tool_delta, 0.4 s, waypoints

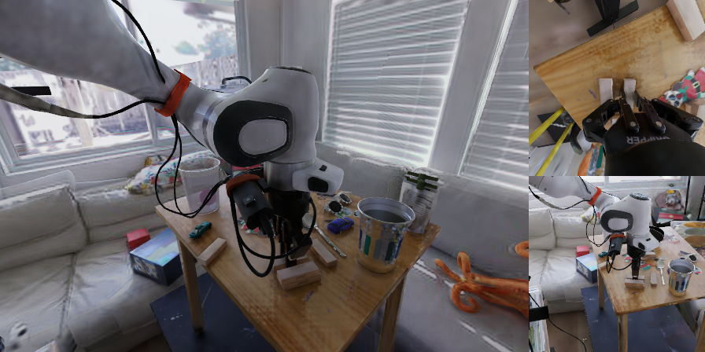R 39 337 384, 0 100 1, -33 -1 94, 23. Camera 355, -1 38 92, 100 3 0

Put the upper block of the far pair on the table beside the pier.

R500500500500500500512
